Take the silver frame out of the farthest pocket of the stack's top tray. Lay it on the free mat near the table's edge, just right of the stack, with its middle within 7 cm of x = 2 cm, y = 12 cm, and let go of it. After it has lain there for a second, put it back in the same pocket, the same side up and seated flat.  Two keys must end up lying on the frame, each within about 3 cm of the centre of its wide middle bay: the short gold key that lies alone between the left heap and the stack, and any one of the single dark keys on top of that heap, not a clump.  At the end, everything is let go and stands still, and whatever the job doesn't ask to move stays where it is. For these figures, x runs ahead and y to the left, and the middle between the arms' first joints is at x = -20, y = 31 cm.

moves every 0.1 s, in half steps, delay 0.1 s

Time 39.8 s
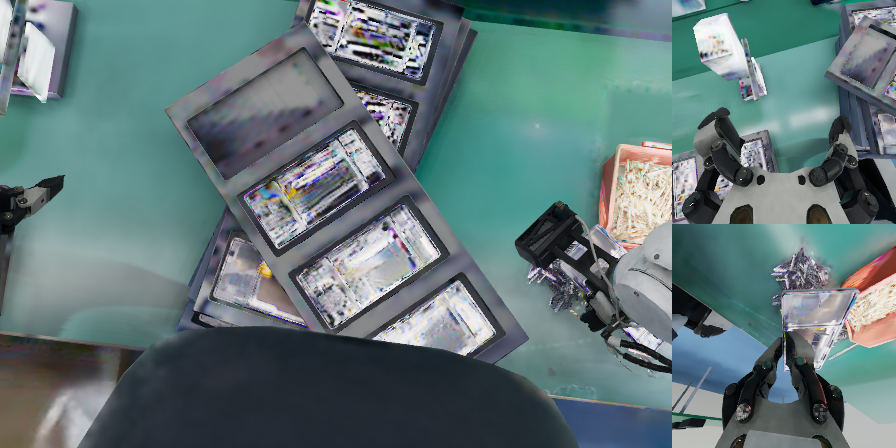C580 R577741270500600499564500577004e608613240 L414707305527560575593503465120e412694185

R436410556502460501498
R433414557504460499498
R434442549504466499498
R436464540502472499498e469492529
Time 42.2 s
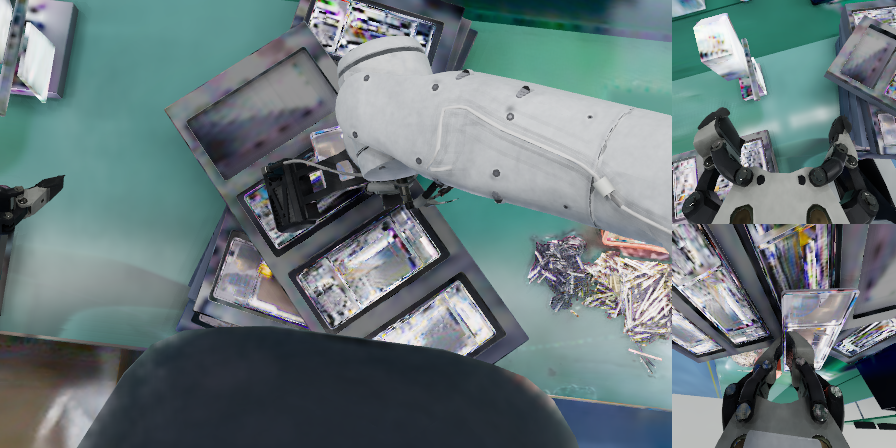C580 R511722304500600501469499595004e566616268 L414707305527560575593503465120e412694185

R424500527505476503498e452534515
R449500518502486501498e472528510
R448502516501488504498
R440500524503484503498
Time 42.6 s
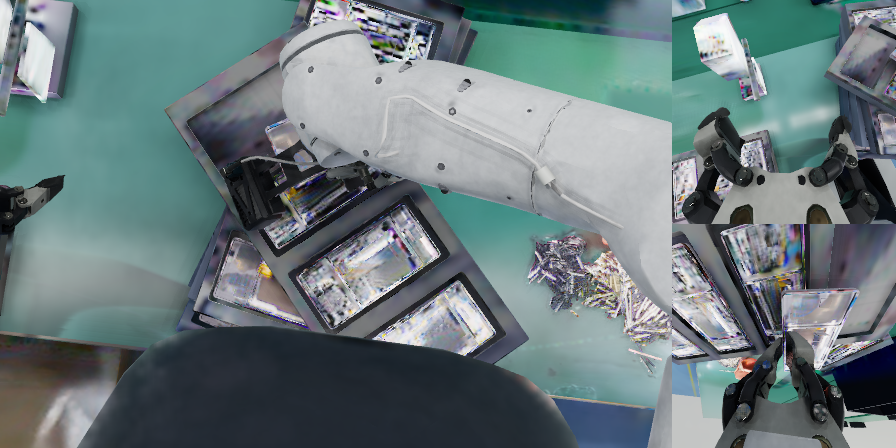C580 R501722308499600502457497590004e559620270 L414707305527560575593503465120e412694185

R436500523503482503498
R449500518502486501498
R460506513502492501498
R466510511
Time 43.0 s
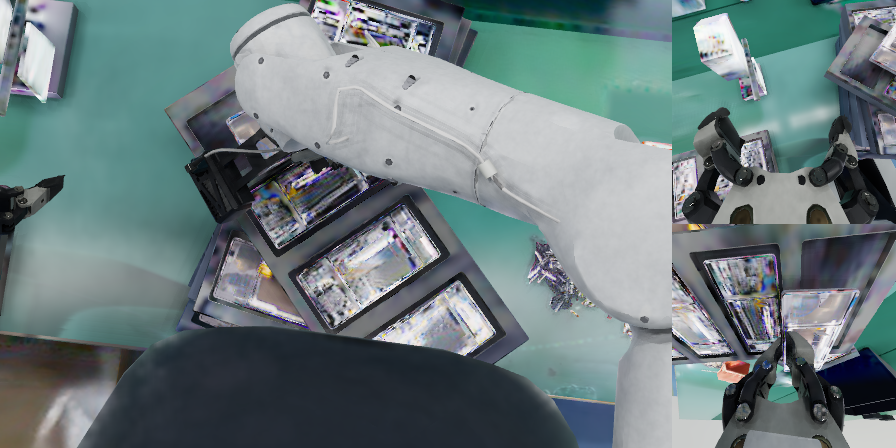C580 R490723312498600505447495585004e550624271 L414707305527560575593503465120e412694185

R471512508501496504498
R475510507
R481508505
R483506505501498502498
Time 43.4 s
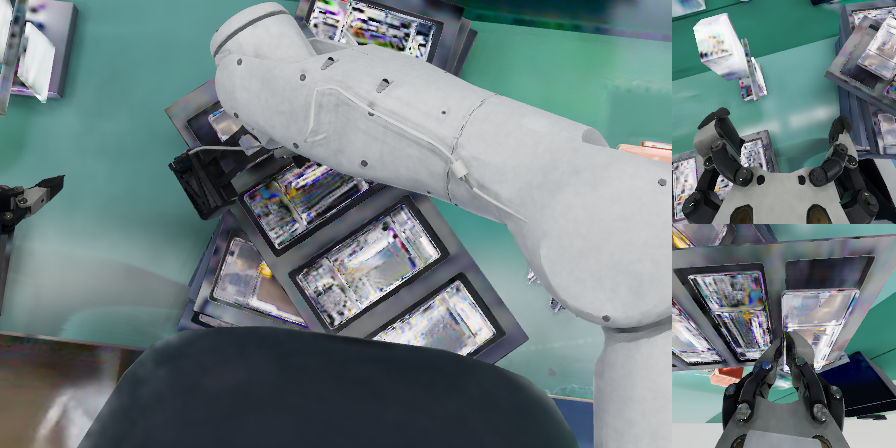C580 R486725314497600505446494584004e547627271 L414707305527560575593503465120e412694185

R485504504
R484504502501498502498
R485504504
R484504502500498500498
